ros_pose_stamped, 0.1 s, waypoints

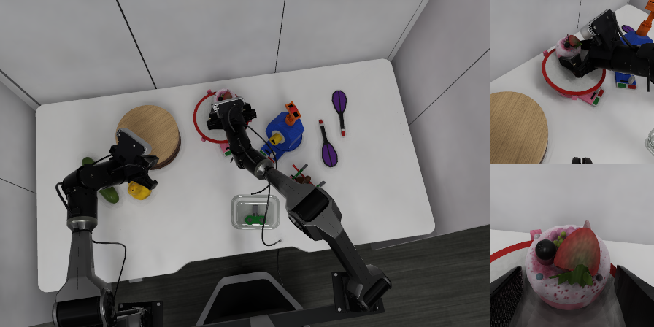R 574 -7 101, 87 13 -48, 15 -99 0, 74. L 381 194 257, 38 -53 -76, -76 -65 7, 0. Camera 65 2 1257, 27 -3 -96, -13 -99 0
right_pose: {position: {x: 0.5743, y: -0.0070, z: 0.1014}, orientation: {x: -0.859, y: -0.063, z: -0.507, w: 0.038}}
right_gripper: {position: 0.0741}
left_pose: {position: {x: 0.3808, y: 0.1941, z: 0.2570}, orientation: {x: 0.857, y: -0.383, z: 0.298, w: 0.175}}
left_gripper: {position: 0.0000}

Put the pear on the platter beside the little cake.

right_pose: {position: {x: 0.5539, y: -0.0097, z: 0.1314}, orientation: {x: -0.855, y: -0.058, z: -0.514, w: 0.036}}
right_gripper: {position: 0.0755}
left_pose: {position: {x: 0.3809, y: 0.1940, z: 0.2567}, orientation: {x: 0.857, y: -0.382, z: 0.299, w: 0.174}}
